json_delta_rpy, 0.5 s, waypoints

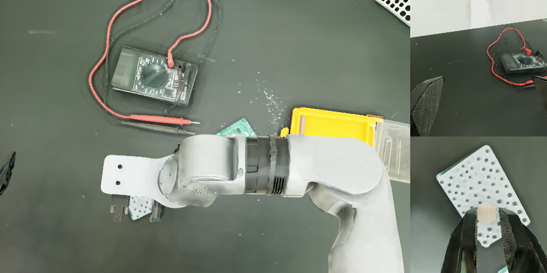R 196 70 31, 3 34 -94, 100 -9 0, 18. L 237 276 152, 89 -38 -26, -38 -92 5, 82. Camera 148 -11 714, 17 2 -98, 0 -100 -2

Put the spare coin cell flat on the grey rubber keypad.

{"right": {"position": {"x": -0.7, "y": 3.4, "z": -1.6}, "rotation": {"roll": 0.5, "pitch": 0.0, "yaw": 0.3}, "grip": 0.04}, "left": {"position": {"x": -0.1, "y": 0.0, "z": 0.0}}}
